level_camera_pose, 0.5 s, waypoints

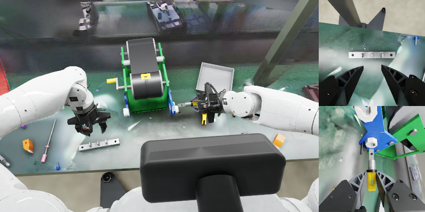R 147 787 470, -57 71 41, -12 -57 81, 16. L -249 797 344, 3 99 -17, -98 0 -20, 56. Camera 872, 0 87 50, 100 0 0
R537697368443571541488443581016 L438699336503599483402500480056

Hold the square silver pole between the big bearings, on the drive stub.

R537697368443571541488443581000 L439707329503599484402500480021
